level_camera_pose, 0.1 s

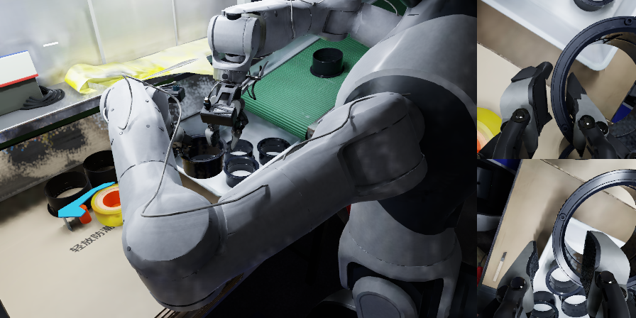R -36 443 661, -11 95 -31, -96 -2 28, 40. L -140 469 687, 17 76 62, 98 -7 -19, 12. Camera 746, 0 59 81, 100 0 0
R491611415489595469404498528040 L465617422517576562598493481012

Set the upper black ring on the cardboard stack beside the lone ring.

R492605419487594470405497532040 L463617420517576562598493481000
